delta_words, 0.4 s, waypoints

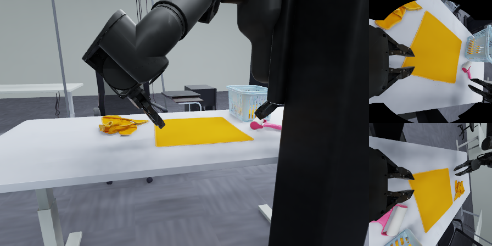R 304 228 933, -71 70 9, 12 -1 99, 37. L -97 247 866, 50 81 31, 48 4 -87, 37. Camera 324, 0 27 96, 100 0 0

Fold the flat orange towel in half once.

R left 116 down 51 near 58 ccw 16 tipright 3 close 1 L right 50 down 34 near 35 tipnear 4 cw 17 tipleft 4 close 1
